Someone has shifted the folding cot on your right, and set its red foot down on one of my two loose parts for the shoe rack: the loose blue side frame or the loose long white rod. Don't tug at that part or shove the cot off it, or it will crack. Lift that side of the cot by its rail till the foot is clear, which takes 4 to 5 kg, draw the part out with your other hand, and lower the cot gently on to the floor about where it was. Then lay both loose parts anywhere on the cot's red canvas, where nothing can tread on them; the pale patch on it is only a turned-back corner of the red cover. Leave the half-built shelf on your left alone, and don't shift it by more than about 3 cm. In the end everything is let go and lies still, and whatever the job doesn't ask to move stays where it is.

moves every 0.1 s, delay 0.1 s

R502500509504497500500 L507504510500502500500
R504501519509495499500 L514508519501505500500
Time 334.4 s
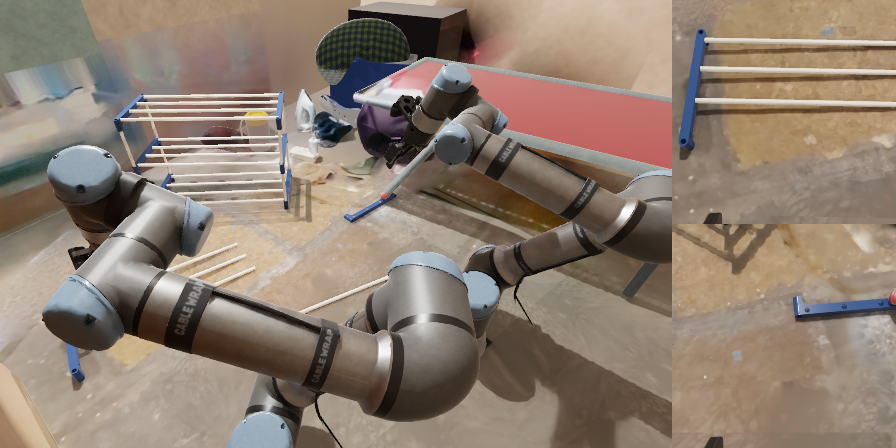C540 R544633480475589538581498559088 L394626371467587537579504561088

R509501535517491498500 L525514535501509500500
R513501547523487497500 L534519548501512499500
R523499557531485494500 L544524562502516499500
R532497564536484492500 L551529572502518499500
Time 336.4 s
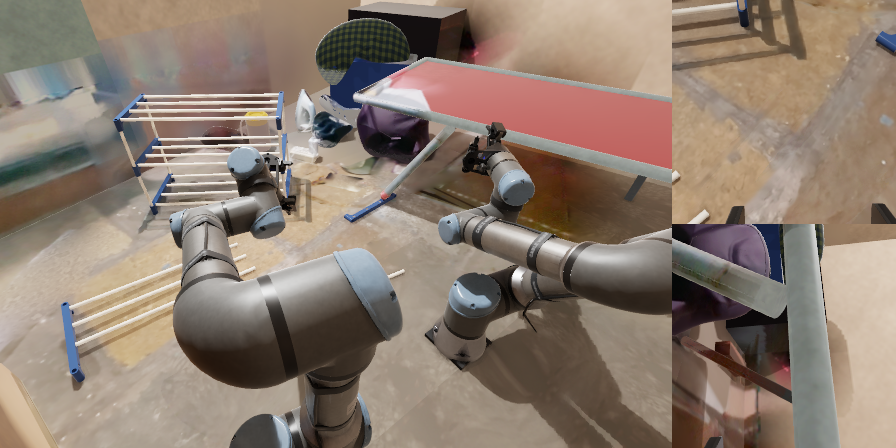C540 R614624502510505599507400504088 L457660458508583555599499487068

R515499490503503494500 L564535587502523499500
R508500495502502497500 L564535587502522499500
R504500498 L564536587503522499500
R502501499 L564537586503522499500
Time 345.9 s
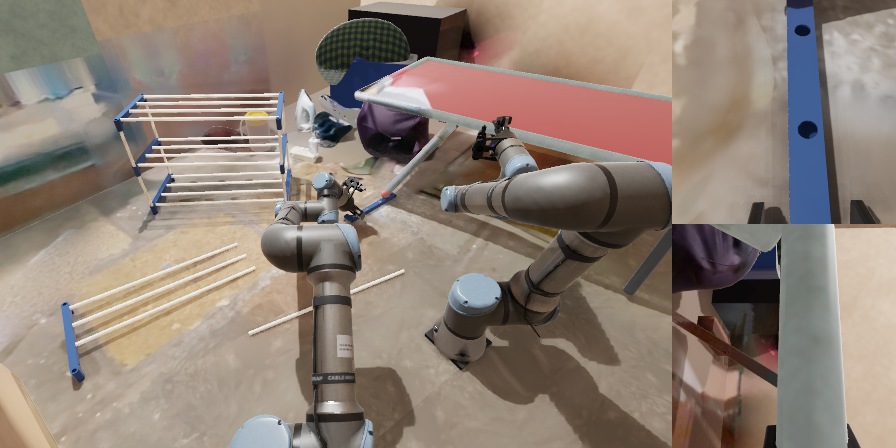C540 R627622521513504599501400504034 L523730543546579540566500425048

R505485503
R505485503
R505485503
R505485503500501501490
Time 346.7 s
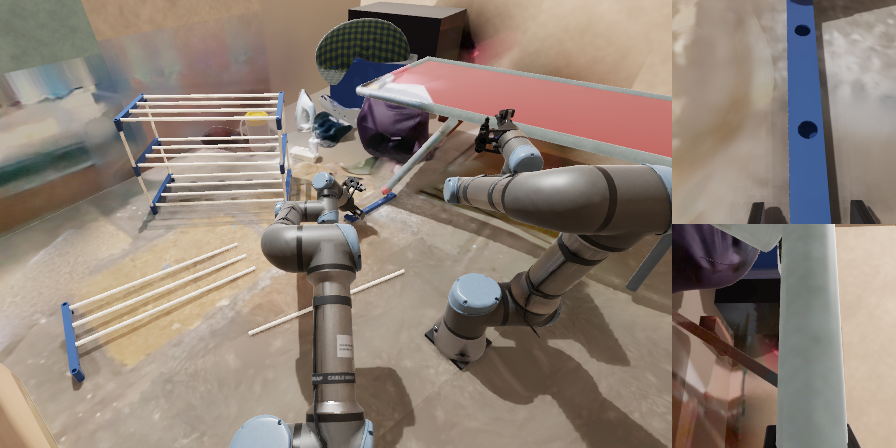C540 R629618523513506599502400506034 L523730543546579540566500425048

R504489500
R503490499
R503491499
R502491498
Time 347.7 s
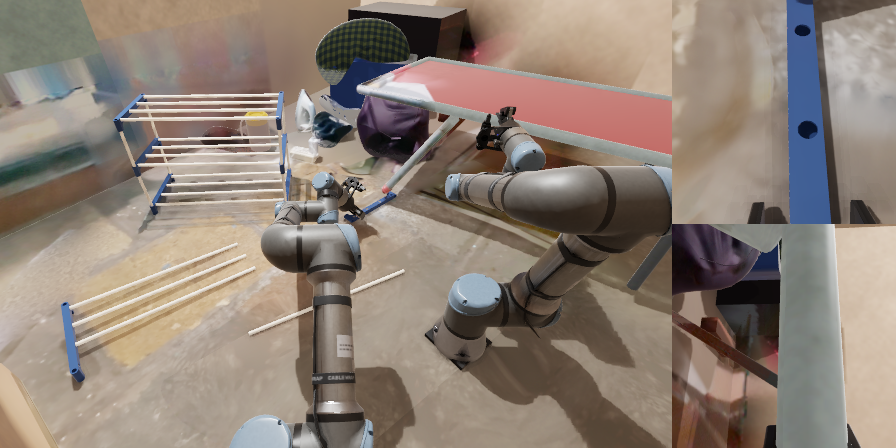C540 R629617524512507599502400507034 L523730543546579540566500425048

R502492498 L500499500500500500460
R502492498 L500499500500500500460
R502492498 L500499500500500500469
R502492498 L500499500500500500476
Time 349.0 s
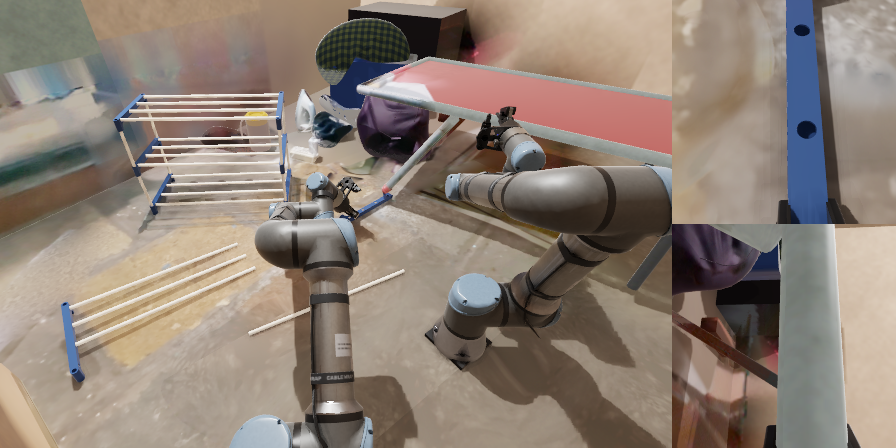C540 R629617524512507599502400507034 L517728538546579540566500425021

R502492498 L451500456
R502492498 L450501454
R502492498 L449501454
R502492498 L452501456
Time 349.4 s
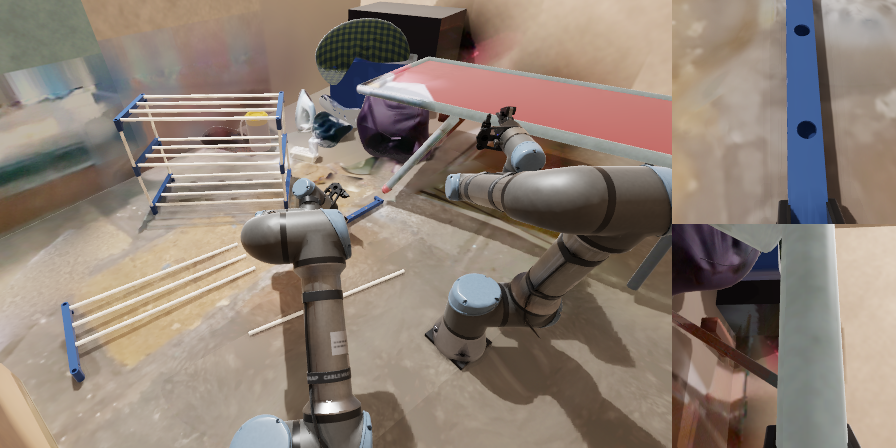C540 R629617524512507599502400507034 L505728528546579540566500425021

R502492498 L455501459
R502492498 L462501465
R502492498 L468501470
R502492498 L478503479
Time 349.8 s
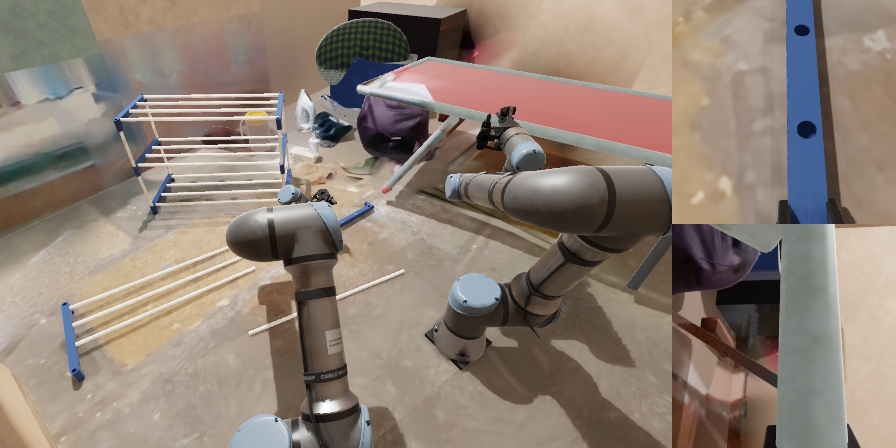C540 R629617524512507599502400507034 L494728518546579540566500425021

R502492498 L486504486
R502492498 L492504492
R502492498 L496503496
R502492498 L498502498
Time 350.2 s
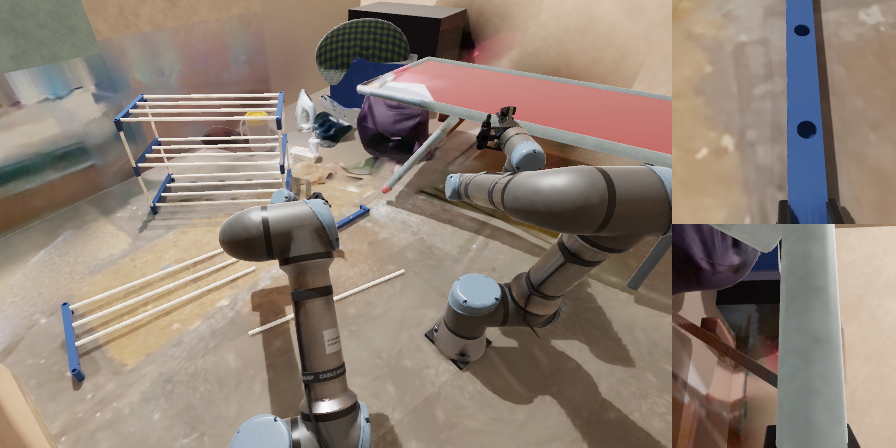C540 R629617524512507599502400507034 L490729514546579540566500425021

R502492498
R502492498
R502492498
R502493498
R502493498
R501494498 L501500500500500500525
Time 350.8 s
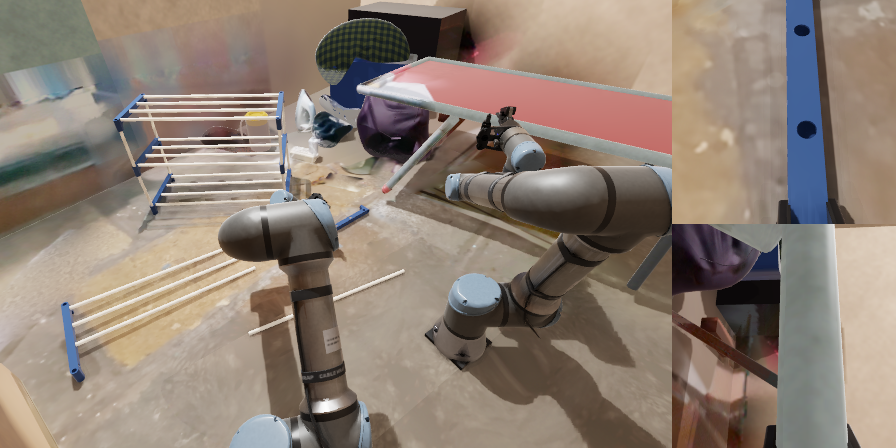C540 R629617524512507599502400507034 L489729514546579540566500425021

R501495497 L500500500500500500525
R500498495 L500499500500500500525
R499501494503501499490 L500499500500500500525
R498504492503501499490 L499488499500500500515
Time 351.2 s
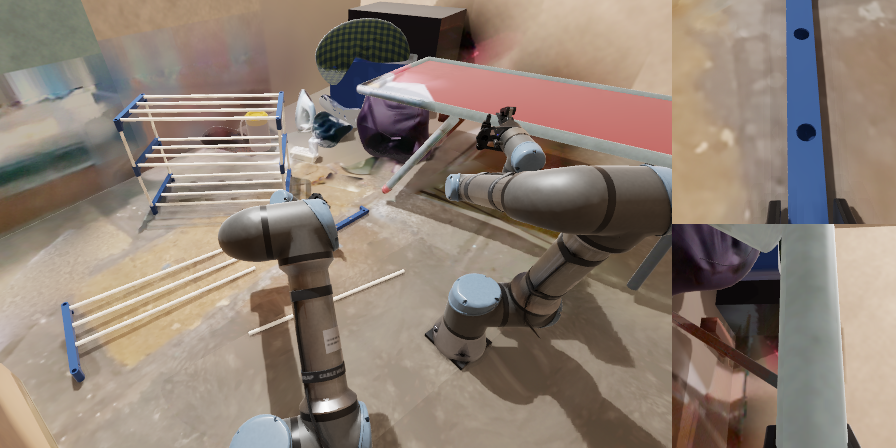C540 R629617524512507599502400507034 L489729514546579540566500425038

R497506492504501499490 L498478499
R497506491504501499490 L497460497
R496507491504501499490 L495444495
R496507491504501499490 L485431486500498500500
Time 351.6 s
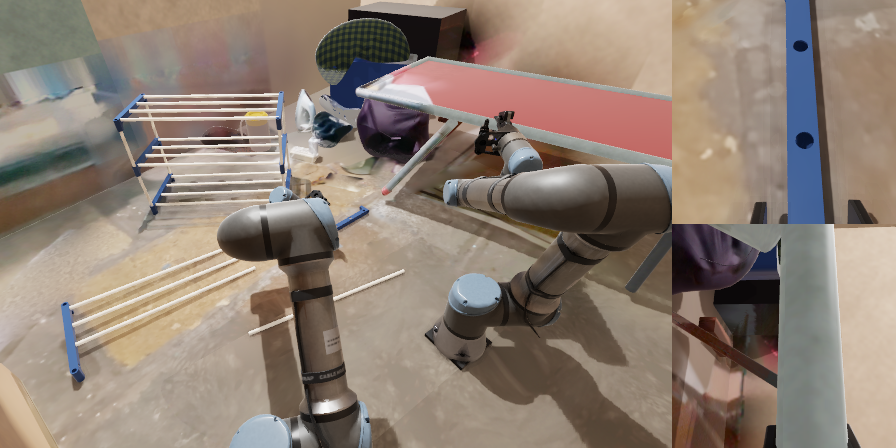C540 R628620522512505599502400505034 L489724513546579540566500425045

R496508492503501499490 L476421478499495501500
R496508492503500498490 L460429462497490501500
R496508492503500498490 L448440448496486502500
R496508492503500498490 L437454437494482502500
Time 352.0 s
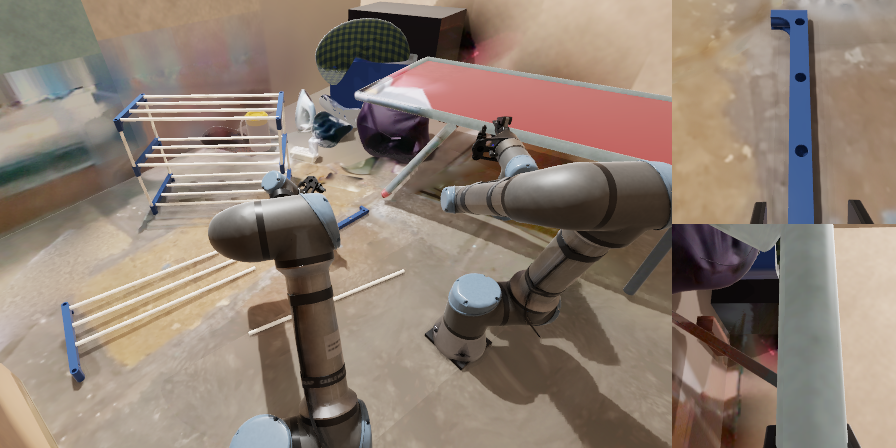C540 R627623521513504599501400504034 L484707509544579542569500427045

R496508492503500499490 L431465431494480502500
R497507493503500499490 L427472427493479502500
R497505494 L425476425493478502500
R498504495 L424478424493478502500
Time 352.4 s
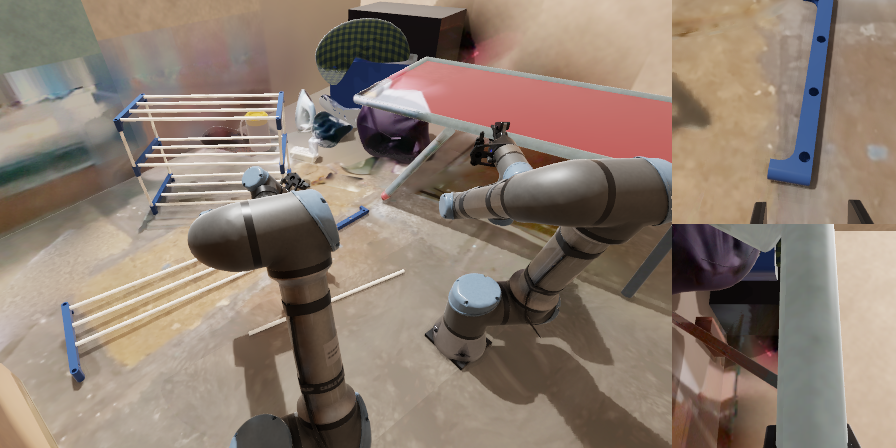C540 R626625519512502599499400502034 L468697493536582544579498439045

R499504496 L424478423493478503500
R500504497 L424479423493478503500
R500504498 L424479423493478503500
R501502498 L424479423492478502500
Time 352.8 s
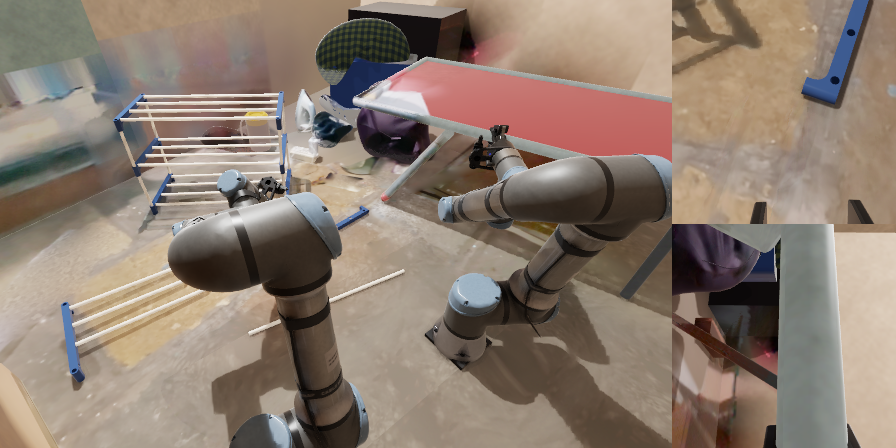C540 R625627518512501599499400501034 L449691476526585545589497455045

L424479423492477502500
R501499499 L424479423492477502500
R501498499 L424479423493477502500
R501498499501501500514 L424479422493478502500
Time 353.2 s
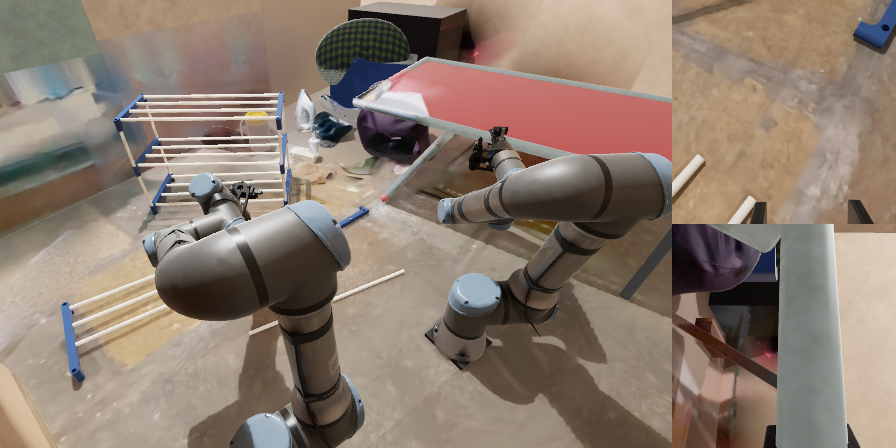C540 R625628518512501599499400501034 L431686457516588544596496472045

R501498499 L425479422493478503500
R501498499501501500524 L425479422493478503500
R501498499501501500524 L425479423493478503500
R500499499500500500520 L429480427493479502500
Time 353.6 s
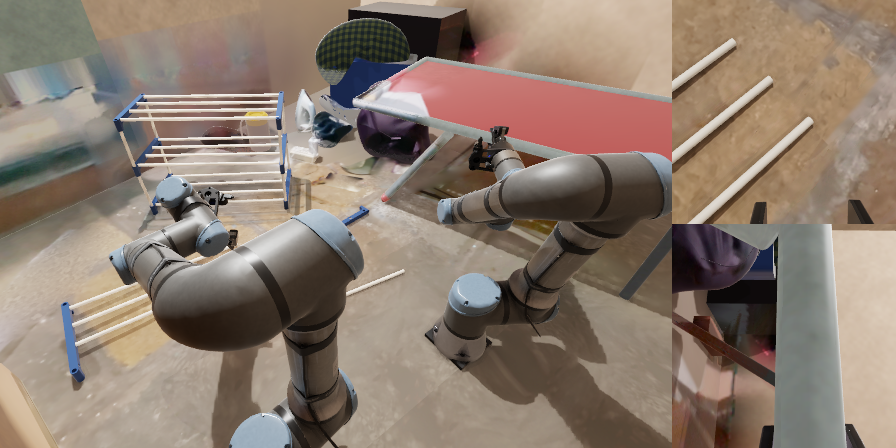C540 R626628518513500599499400500043 L412680439506591541600497491045

R500499500500500500510 L433481431493480502500
R500500500 L443484441494483501500
L451486449495485501500
L466489465497490501500
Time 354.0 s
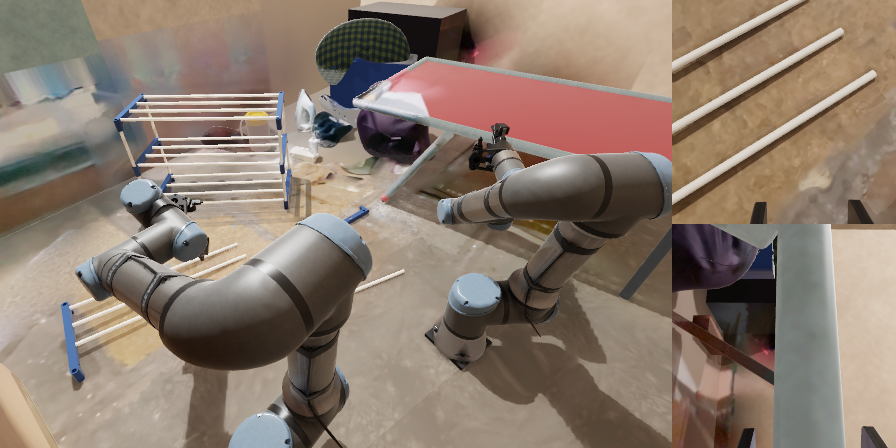C540 R626628518513500599499400500058 L396676423498593536600499507045

L478493478498493501500
L488496488499496500500
L493498494
L496499497
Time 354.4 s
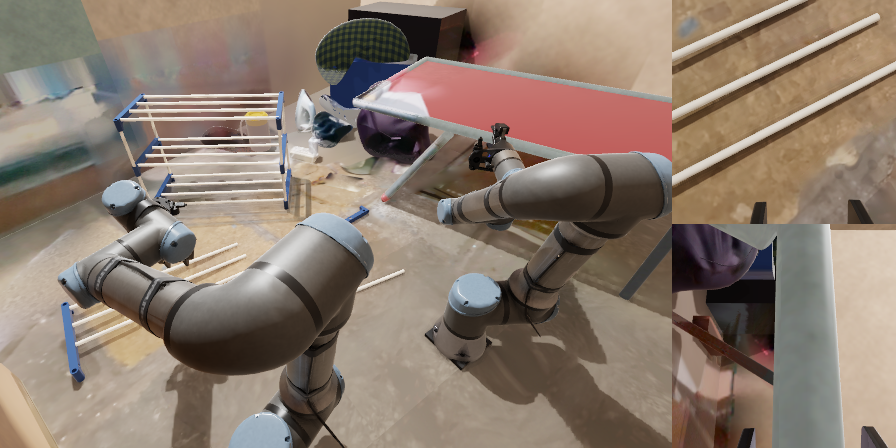C540 R625628518513500599499400500058 L390674416495594534599500514045

L498500498
hold
hold
hold
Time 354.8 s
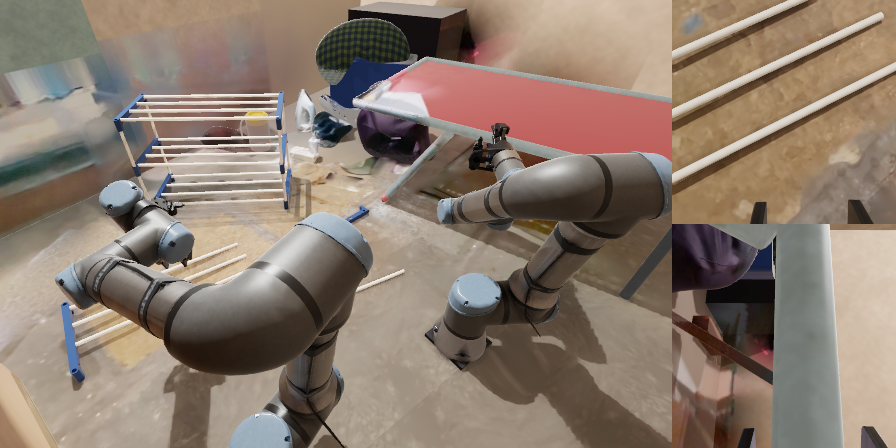C540 R626628518513500599499400500058 L389674416495594534599500515045

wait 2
R498500488
R497500476
R494500455
R492501438
R478507437496499509500
R465513442492498518500
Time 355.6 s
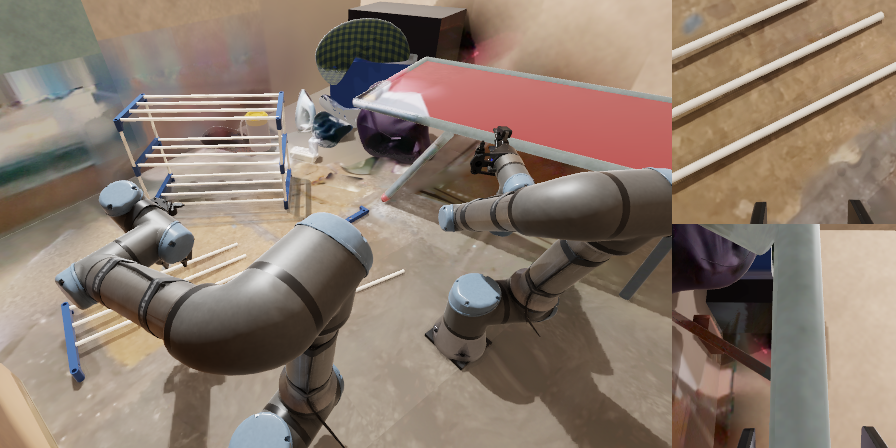C540 R624627509513500599499400500058 L389674416495594534599500515045

R452521466487497528500
R443527488483497535500
R437532506481498539500
R432534516479500541500
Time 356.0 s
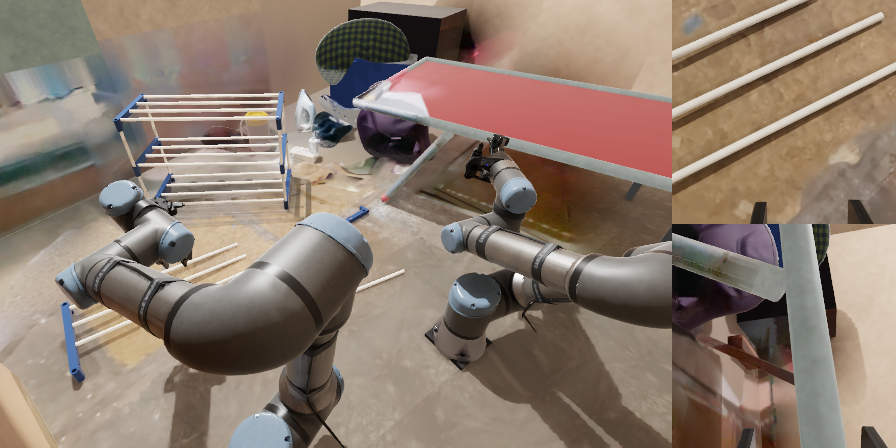C540 R614631499510511599520402509058 L389673416495594534599500515045

R428534520478503542500
R425536521477506542500
R422539520476509541500
R419541519475511540500
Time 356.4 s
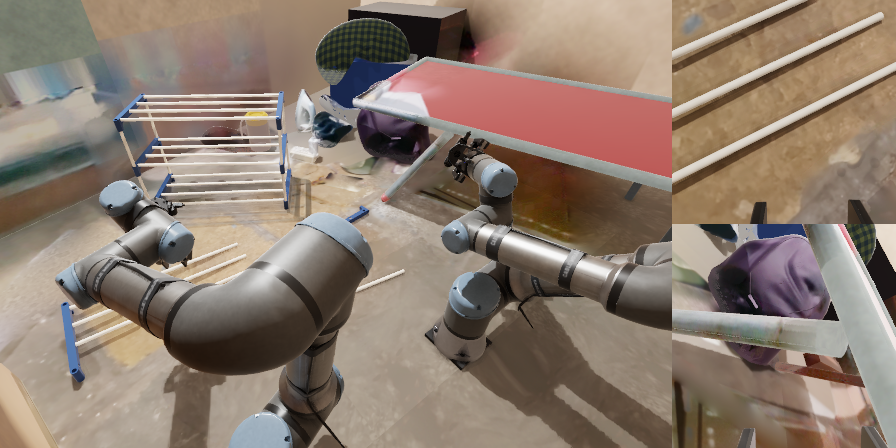C540 R597639504503531595552418525058 L389674416495594534599500515045

R417545518475515538500
R415547517474517537500
R413550516474521535500
R412552516473523534500
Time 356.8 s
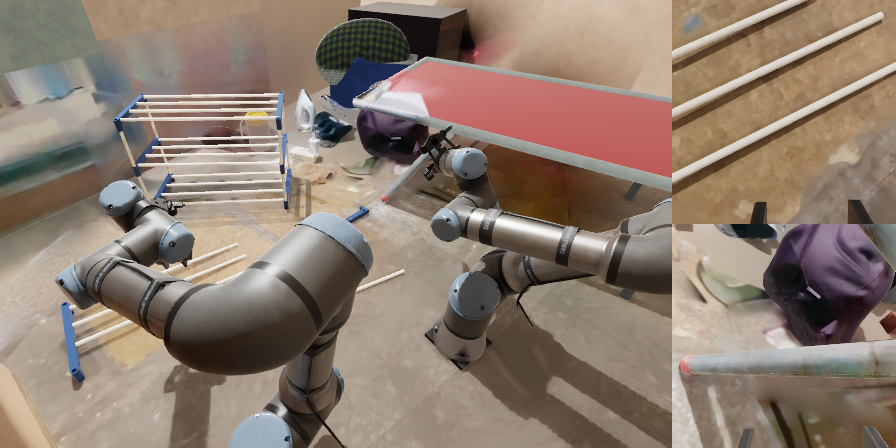C540 R577649509499551586578446532058 L389674416495594534599500515045

R412554515474527531500
R412555515474530529500
R413557514475533526500
R413558514476535524500
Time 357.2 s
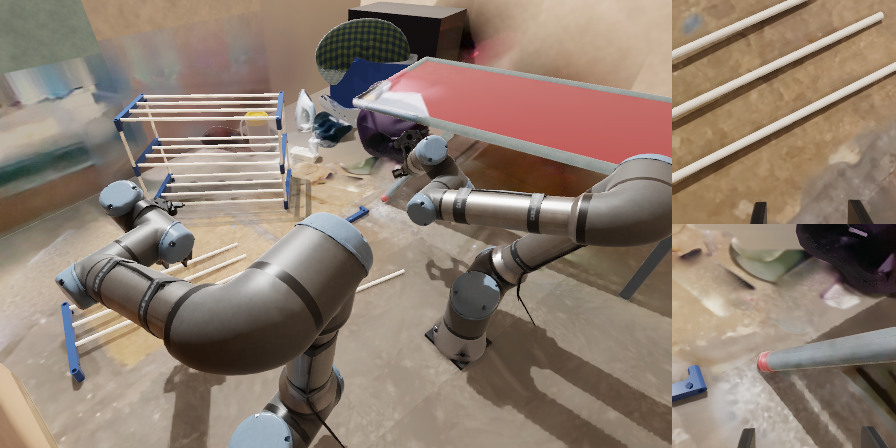C540 R556662513500568573595476522058 L389674416495594534599500515045

R415559514478538521500
R416560515479540518500
R419560515482543514500
R421560515484545511500
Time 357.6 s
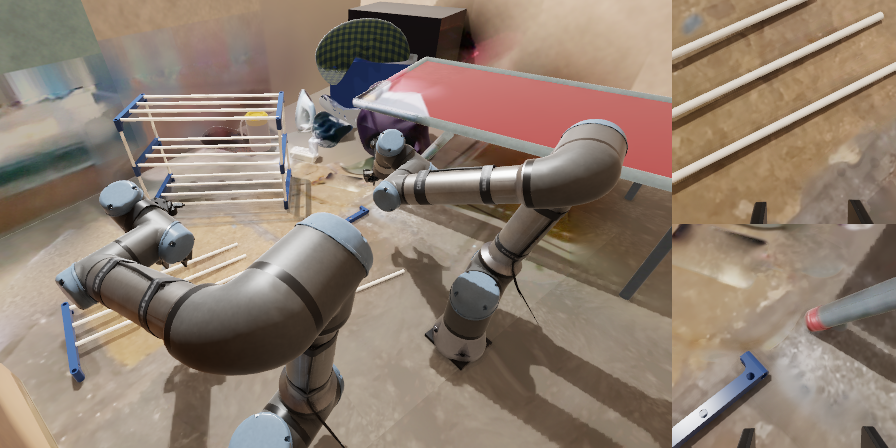C540 R536675517506581558600497495058 L389674416495594534599500515045

R425559514487546508500
R428558514490548505500
R435554512494546502500
R441550511496544500500
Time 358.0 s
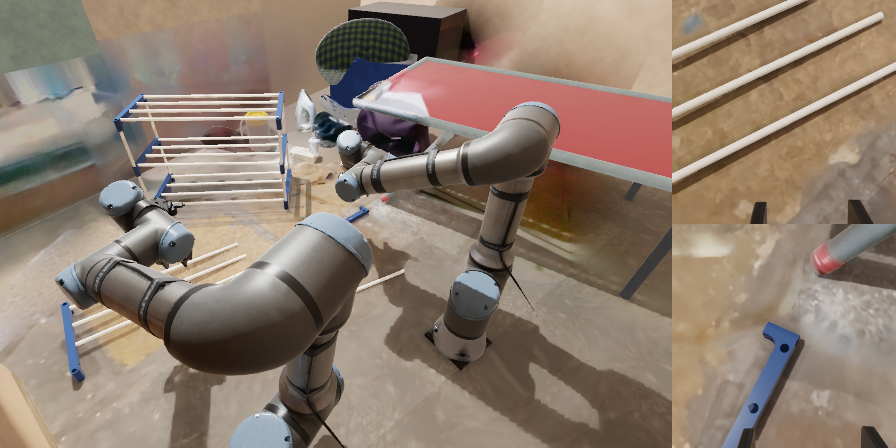C540 R518689521518588543591502458058 L389674416495594534599500515045

R451542508499537498500
R459535506500531498500
R472525504500522498500
R482516502500514499500
